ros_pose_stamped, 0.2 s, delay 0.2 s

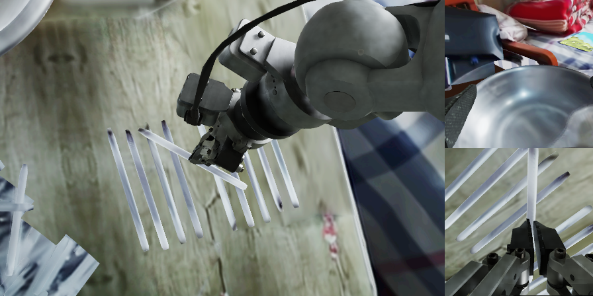R 385 -150 40, 2 5 -100, 88 -48 0, 7. L 541 209 246, 96 -14 -26, -15 -99 -2, 100. Camera 133 199 849, 28 -41 -87, -13 -91 39
right_pose: {position: {x: 0.3847, y: -0.1504, z: 0.0400}, orientation: {x: -0.859, y: -0.512, z: -0.021, w: 0.014}}
right_gripper: {position: 0.0070}
left_pose: {position: {x: 0.5413, y: 0.2093, z: 0.2460}, orientation: {x: 0.789, y: -0.067, z: 0.609, w: 0.039}}
left_gripper: {position: 0.1004}

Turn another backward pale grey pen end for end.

right_pose: {position: {x: 0.3775, y: -0.1661, z: 0.0371}, orientation: {x: -0.996, y: -0.091, z: 0.001, w: 0.000}}
right_gripper: {position: 0.0000}
